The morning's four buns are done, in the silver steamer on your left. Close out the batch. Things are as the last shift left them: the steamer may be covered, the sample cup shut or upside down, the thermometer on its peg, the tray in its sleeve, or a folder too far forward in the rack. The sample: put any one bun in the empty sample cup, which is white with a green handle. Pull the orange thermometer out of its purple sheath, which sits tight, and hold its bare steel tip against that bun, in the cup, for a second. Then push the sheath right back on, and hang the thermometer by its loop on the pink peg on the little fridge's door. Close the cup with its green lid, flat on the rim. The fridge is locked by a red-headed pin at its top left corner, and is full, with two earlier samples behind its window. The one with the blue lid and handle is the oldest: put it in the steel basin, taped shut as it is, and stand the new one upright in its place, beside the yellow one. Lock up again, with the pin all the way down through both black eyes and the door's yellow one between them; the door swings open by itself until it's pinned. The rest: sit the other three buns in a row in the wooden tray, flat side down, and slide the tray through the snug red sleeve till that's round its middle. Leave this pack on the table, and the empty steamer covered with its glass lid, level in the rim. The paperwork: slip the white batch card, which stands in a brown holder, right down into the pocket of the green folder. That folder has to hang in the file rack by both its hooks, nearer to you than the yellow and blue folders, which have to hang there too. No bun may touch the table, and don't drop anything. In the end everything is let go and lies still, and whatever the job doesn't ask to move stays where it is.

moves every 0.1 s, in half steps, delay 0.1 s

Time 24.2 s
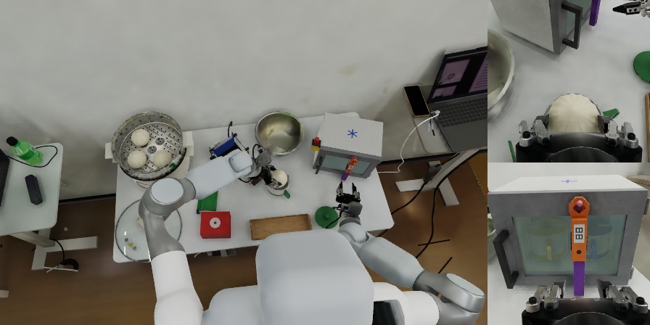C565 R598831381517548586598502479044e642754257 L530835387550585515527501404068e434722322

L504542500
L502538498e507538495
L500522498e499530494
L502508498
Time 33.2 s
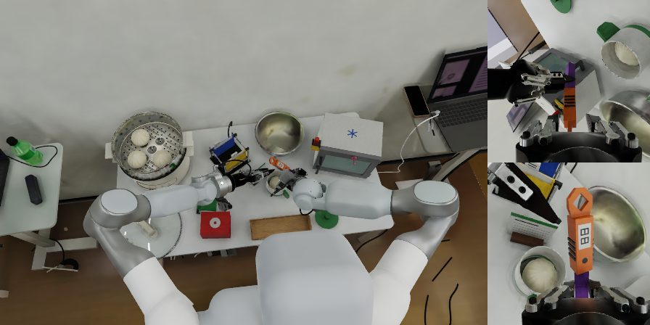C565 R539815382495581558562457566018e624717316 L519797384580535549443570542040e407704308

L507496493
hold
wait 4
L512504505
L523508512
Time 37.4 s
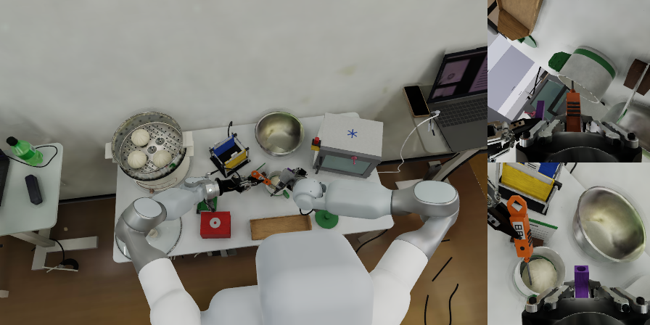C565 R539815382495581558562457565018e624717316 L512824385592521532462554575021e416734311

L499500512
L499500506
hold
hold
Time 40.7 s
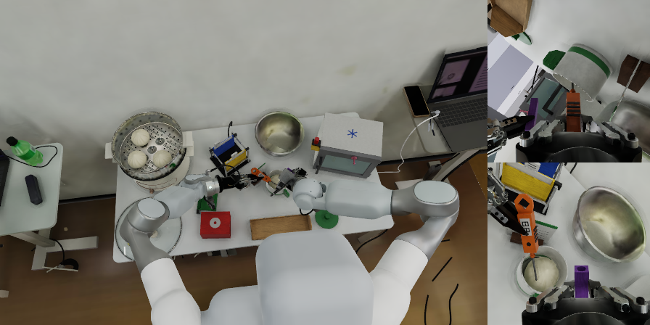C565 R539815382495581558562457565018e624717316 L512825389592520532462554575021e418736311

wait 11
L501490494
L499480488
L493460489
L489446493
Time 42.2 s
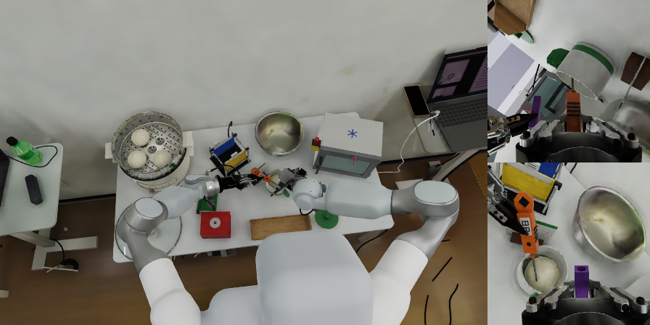C565 R539815382495581558562457565018e624717316 L512822387592520532462554575021e416733311

L482428502500498500490
L475422506498496500490
L489416511486486501490
L507412515474476503490
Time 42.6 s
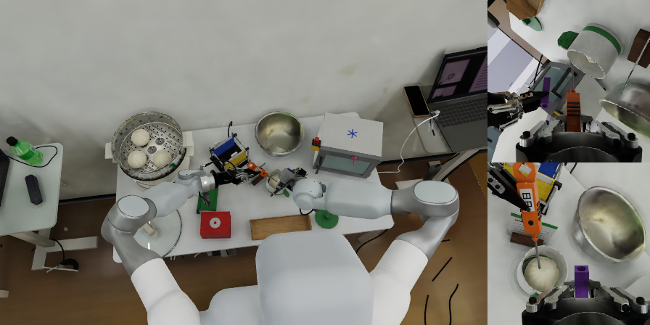C565 R539815382495581558562457565018e624717316 L508809389591522536458556572021e409722309

L523404506470476503490
L527400507470474501490e463438468
L528414505474476501490e471456471
L530424503476480500490
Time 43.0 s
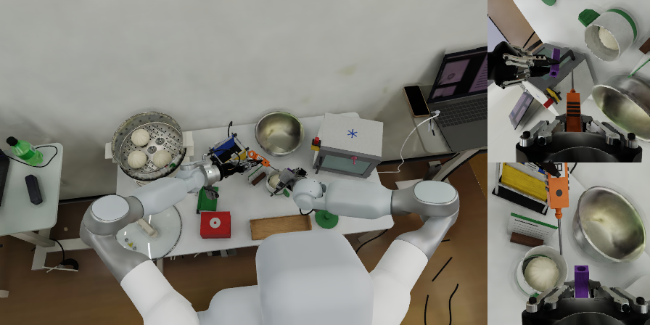C565 R539815382495581558562457565018e624717316 L510793393581534547444568548021e402709304

L528462497488490499490
L525494494
L513514491
L507506495
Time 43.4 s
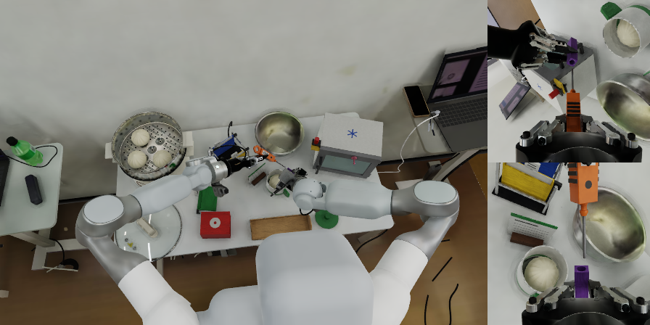C565 R539815382495581558562457565018e624717316 L515787393578537550441571538021e401705303

L500502498
hold
L507506495
L513510491500502502490
L519516490
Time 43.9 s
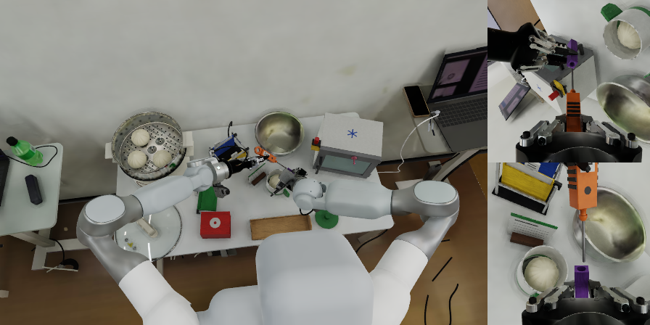C565 R539815382495581558562457565018e624717316 L516787393578538550441571538021e402706304

L521518492
L519520494
L515518495
L508510499
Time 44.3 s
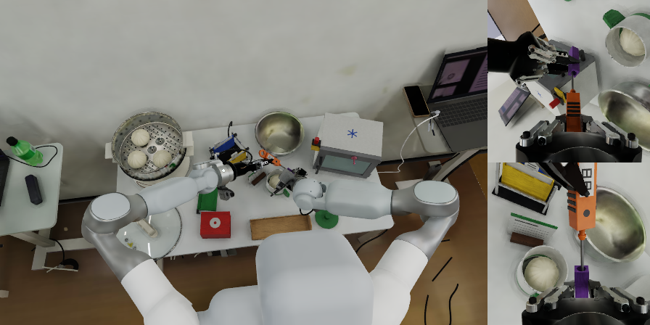C565 R539815382495581558562457565018e624717316 L520791391578538549441571539021e404707306

hold
hold
hold
L502502500
L504504500
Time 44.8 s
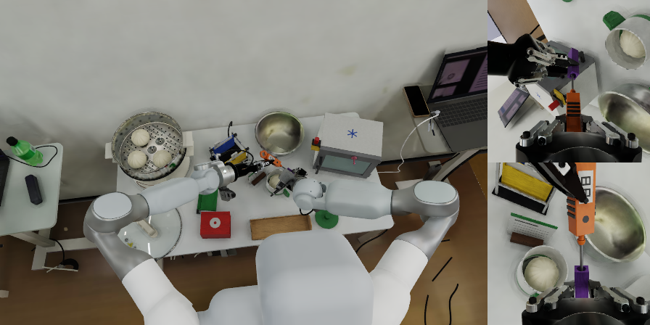C565 R539815382495581558562457565018e624717316 L520792391578538549441571539021e404708306

L506508499
L510510497
L512512497
L515512495
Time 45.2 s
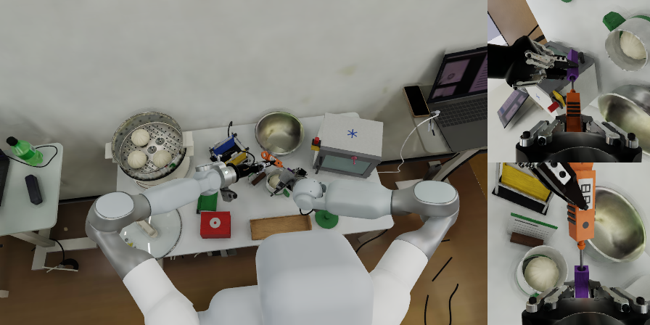C565 R539815382495581558562457565018e624717316 L522793391578538549441571539021e405709307

L512510497
L510508497
L504504498
hold
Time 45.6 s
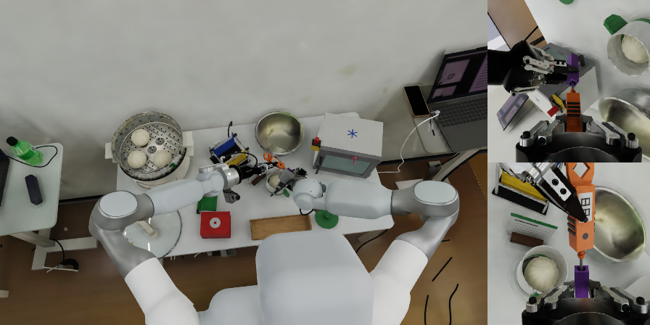C565 R539815382495581558562457565018e624717316 L524795390578538549441571539021e407710308

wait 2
L506506499
L513512495
L519516494
L519516496
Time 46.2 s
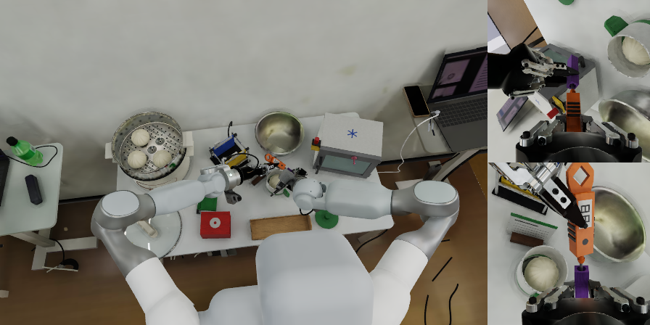C565 R539815382495581558562457565018e624717316 L526797390578538549441571539021e408711309

L517514496
L515512495
L514512497
L514512497
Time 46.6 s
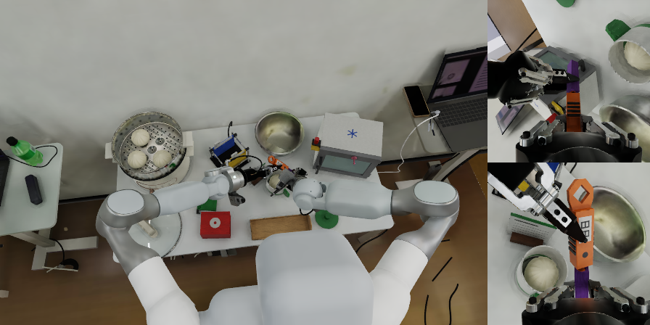C565 R539815382495581558562457565018e624717316 L529800389578538549441571539021e410713310

L512510497
L508506497
L506504497
L504504496
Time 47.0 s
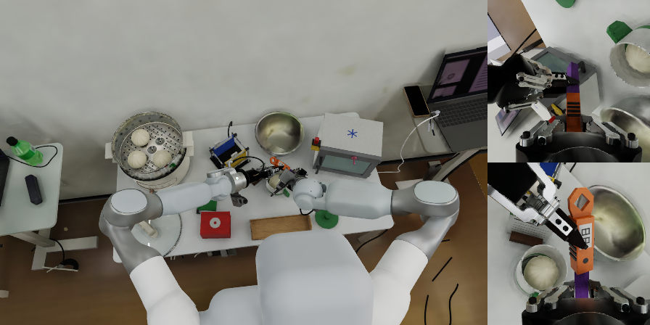C565 R539815382495581558562457565018e624717316 L530801389578538549441571539021e411714311

R496498500 L504502496
R496498500 L502502496
R496498500 L502502496
R496498500 L502502496
R496498500 L502502496
R496498500 L502502498
R496498500 L502502498
R496498500
R496498500
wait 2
L500502498500500500521
L500502498500500500521
Re493480507 L500502496500500500518
R514506503e495480506 L496498502500500500506
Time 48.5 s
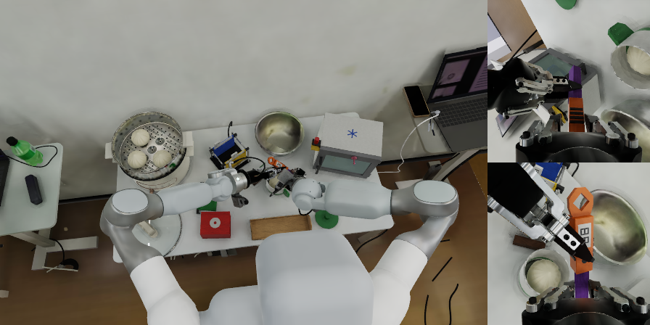C565 R537814382493581558562458566018e624717317 L531802388578538549441571539038e411715311

R512504503 L482492494
R508504503 L467484489
R506504501e489466511 L442472472498496498500
R506502501e482454514 L428462461496496498500
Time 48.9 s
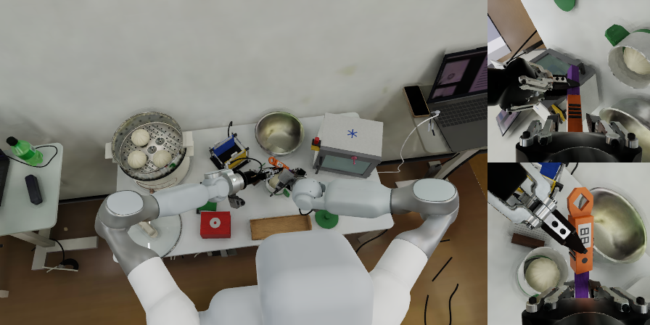C565 R538815382494581558563458566018e623715317 L527800386578538549441571538041e407713308

R512496503505502509490 L424466460478484484500
R518498502510506519490 L431470465463470468500e425516422
R549516491516516538490e564510438 L439478470457466464500e433530423
R566526484523520553490e581526412 L446484473454466461500
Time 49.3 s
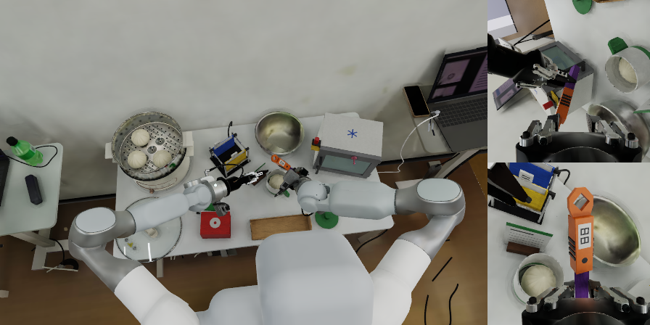C565 R539813385487575565569460561018e626712314 L511794379576537554449584515041e394712295

R591540477521532552490 L448482477456464461500
R595544475517542552490 L444486476455464463500
R587544474512550543490 L446486475455464463500
R583544478504558537490 L446484477456464461500
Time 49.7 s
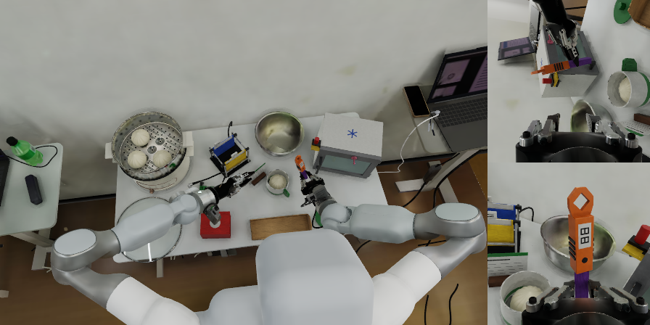C565 R549815385477556580589479541018e638719301 L501792375571536560472593478041e385715283

R570538479503562532490 L448484475456466461500
R566536480501562526490e479560510 L446484475455466463500
R564538480496564518490e472564515 L446482477455464463500e473508423
R570540481493568513490 L446482477455464463500e477508423
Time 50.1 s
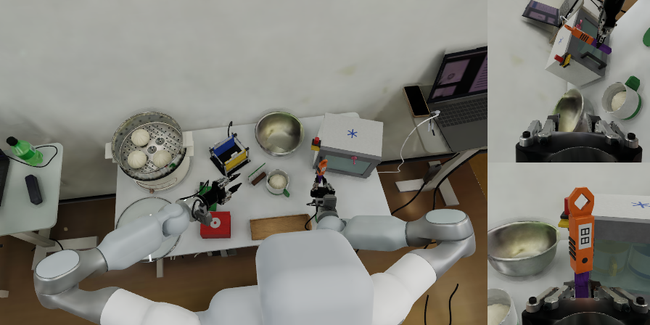C565 R570820384509549587599501490018e636731300 L488790370564539566512580441041e379715267

R572540483493564505490 L446484477455464463500
R582538488492560499490e464554517 L446484479455464463500
R561530492494544499490e478544502 L446484479455464463500
R541526490496528500490 L444482478457464464500
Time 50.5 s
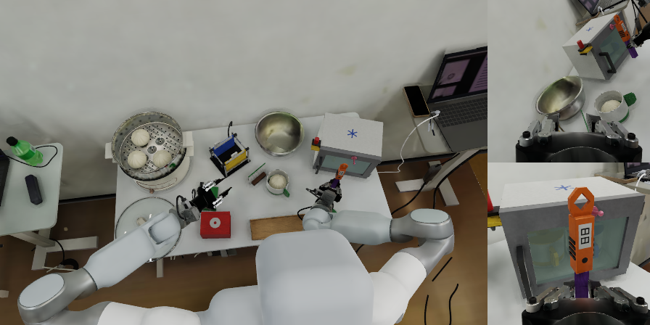C565 R588826383544553572585501447018e630740304 L477788364557546568549547427041e375715253

R517518492498512500490 L446480479459466464500
Re456426580 L446482481457466466500
R493492507e464444561 L457484488468474475500
R493486513 L471484493481482484500
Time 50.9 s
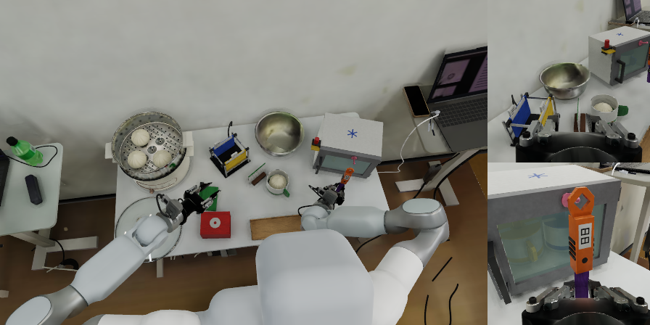C565 R592830381551555566579500439018e625736310 L466786360553554566574508433041e374713241

R499494506 L486492495491492491500
L496494500
L498496502
L496498502
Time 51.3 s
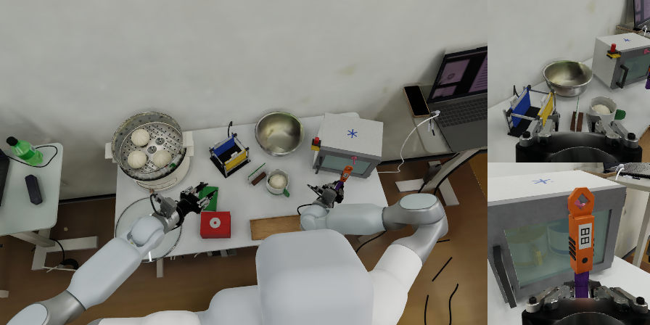C565 R592829382551554567580500440018e624733313 L464784358553555565577500437041e374713238

L496498502
L496498504
L496498502
hold
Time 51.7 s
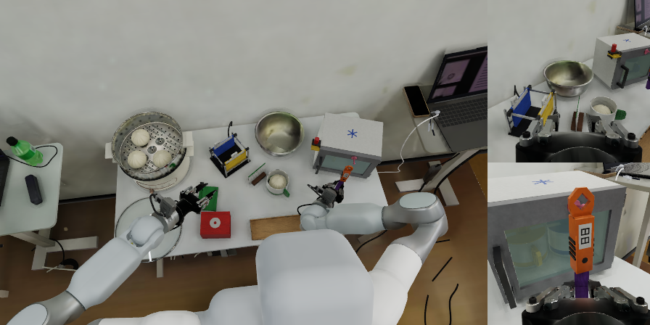C565 R592829382551554568580500440018e623733314 L464784359553555565578500437041e374713238

hold
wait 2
R514508505
R527516513498498498490
R542522518496498496490
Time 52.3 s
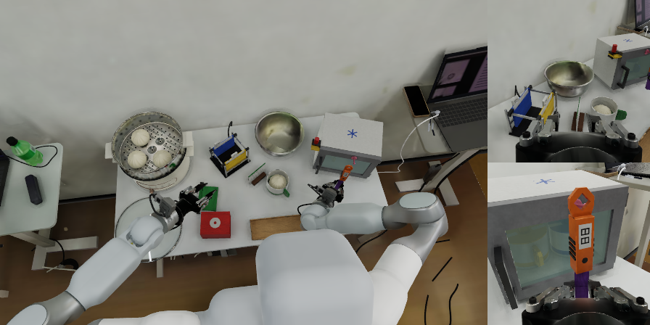C565 R592830383550554568581501441018e624733313 L463784359553555565578500437041e374713237

R548524523496496496490e530526461
R538520524e524534462
R530520519
R516516524502502498490
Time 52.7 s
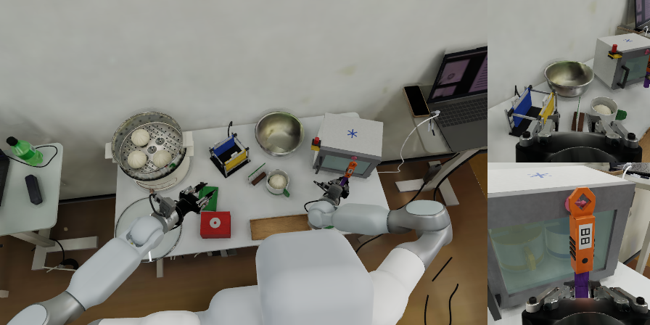C565 R599834388549554569582498443018e627736308 L463784359553555565578500437041e374713237

R509510527506502499490
R504512520508500499490e495532489
R502510516508500499490e498538484
R504516504506502499490
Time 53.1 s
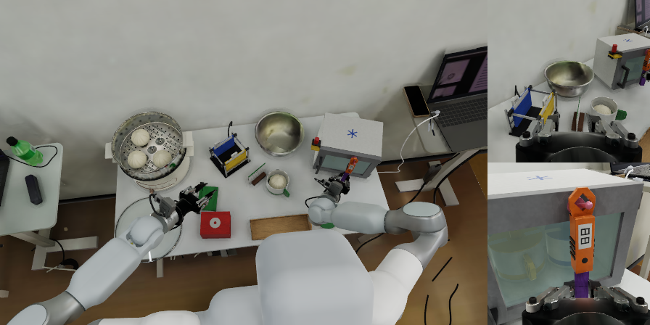C565 R601835394550550571582500442018e626740308 L463784359553555565578500437041e374713237

R504514504
R500508502502500498490
Re504524480
R500504498500500500522e509526475
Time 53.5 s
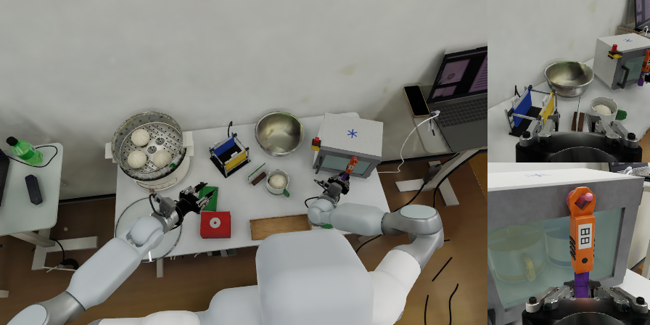C565 R601836396550547572582501442018e625744307 L463784359553555565578500437041e374713237

R507508493500502500522
R509504495500500500519
R504502496500500500506
hold
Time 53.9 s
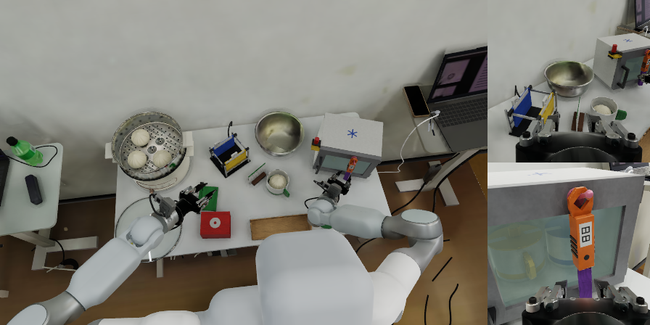C565 R601837395550547572582501442039e626747304 L463784359553555565578500437041e374713237

hold
hold
hold
hold
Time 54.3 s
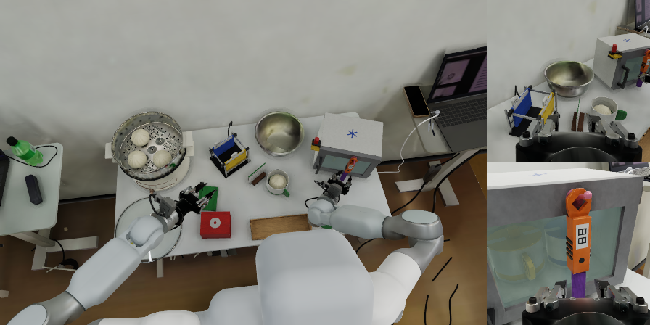C565 R601837395551547573582501442039e626747304 L463784359553555565578500437041e374713237

hold
hold
hold
hold
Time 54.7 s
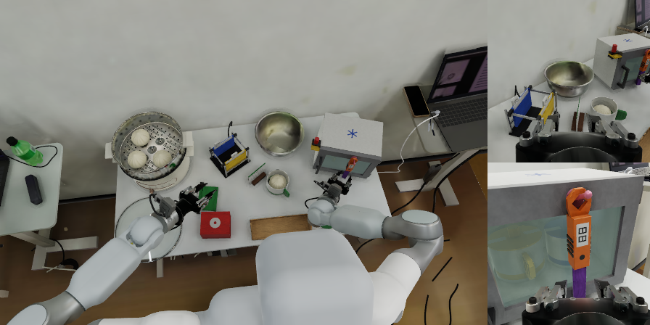C565 R601837395550547573582501442039e626747304 L463784359553555565578500437041e374713237

hold
hold
hold
hold
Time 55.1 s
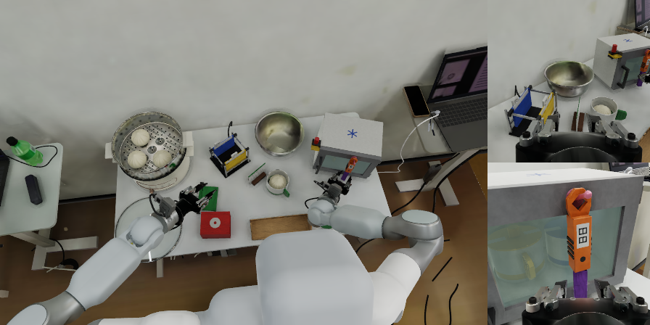C565 R601837395550547573582501442039e626747304 L463784359553555565578500437041e374713237

hold
hold
hold
hold
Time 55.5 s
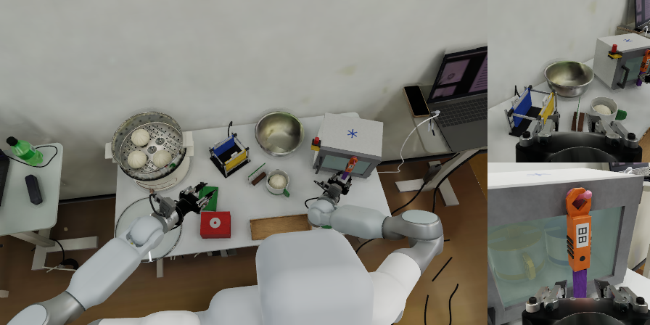C565 R601837395551547573582501442039e626747304 L463784359553555565578500437041e374713237

hold
hold
hold
hold
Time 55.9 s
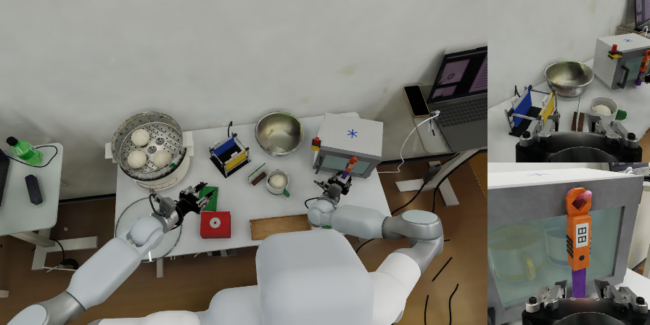C565 R601837395551547573582501442039e626747304 L463784359553555565578500437041e374713237

hold
hold
hold
hold
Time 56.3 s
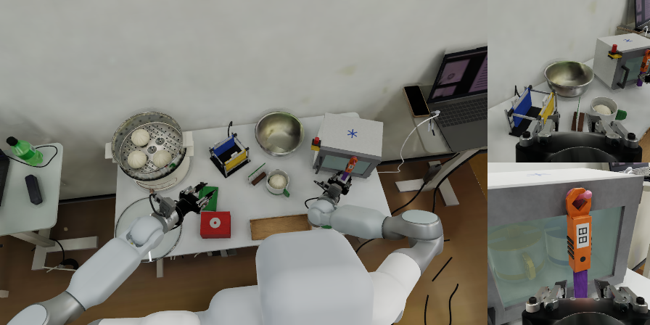C565 R601837395551547573582501442039e626747304 L463784359553555565578500437041e374713237

hold
hold
hold
hold
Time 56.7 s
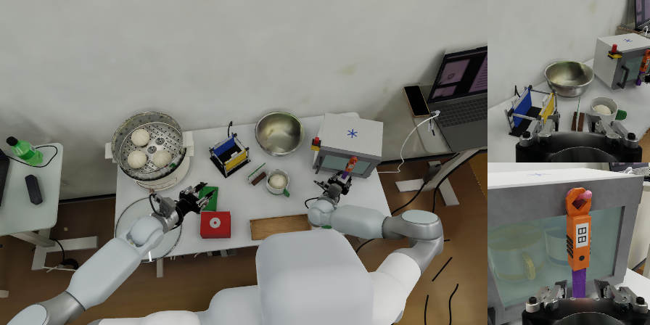C565 R601837395551547573582501442039e626747304 L463784359553555565578500437041e374713237

hold
hold
hold
hold
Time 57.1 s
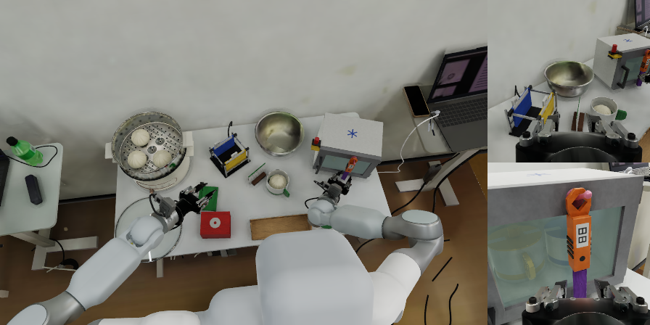C565 R601837395551547573582501442039e626747304 L463784359553555565578500437041e374713237

hold
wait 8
R493494489
R484488480
R470478463
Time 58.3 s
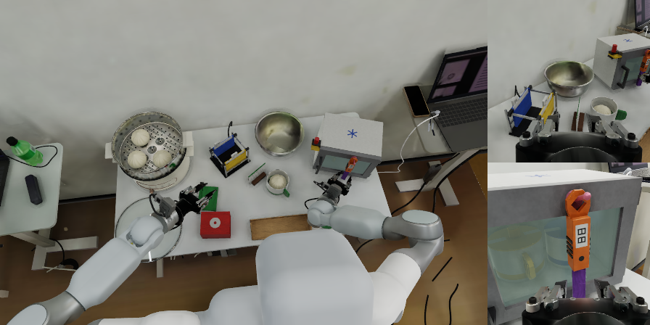C565 R600836394551547572582501442039e627747303 L463784359553555565578500437041e374713237

R461468450e511516475
R451476431487492509500e532506457
R453494409474488518500
R460498402466484521500
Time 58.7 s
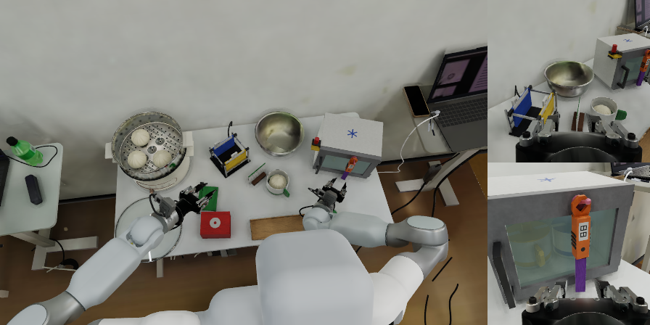C565 R591832382546553571584501445039e630747299 L463784359553555565578500437041e374713237

R460502398462482522500
R464498398468484521500e548462444
R464496400474486518500e539472448
R464504398479490514506
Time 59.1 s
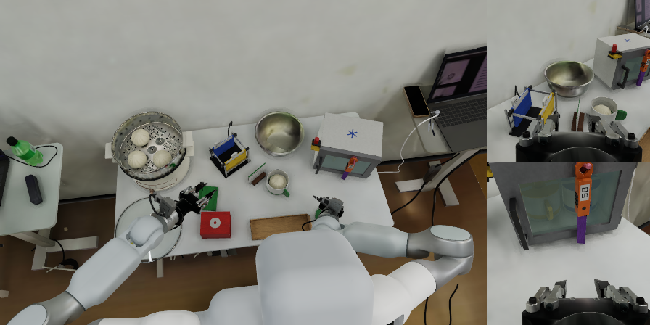C565 R581832361528575560590501456039e639739290 L463784359553555565578500437041e374713237

R463506404483492510506
R473506429487494507507
R483506450492498503500
R494502477
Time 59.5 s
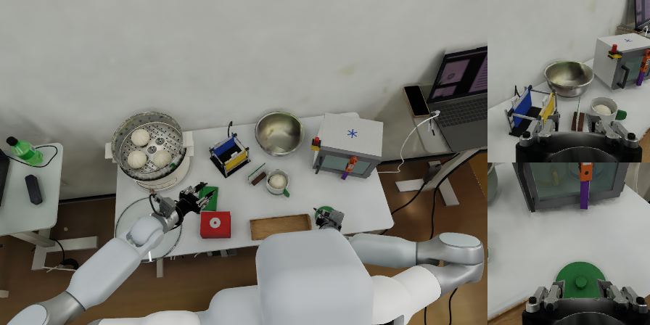C565 R575833344520583553592503461046e643737285 L463784359553555565578500437041e374713237

R495502491
hold
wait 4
R502514504
R505526509
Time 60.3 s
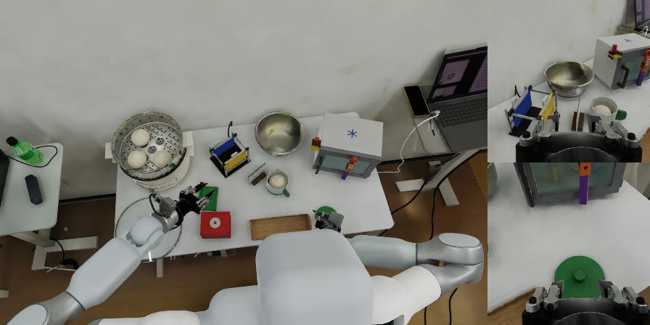C565 R574834342520583552592503461047e642738285 L463784359553555565578500437041e374713237

R510546517
R512558521500498500500
R514562523
R514560523
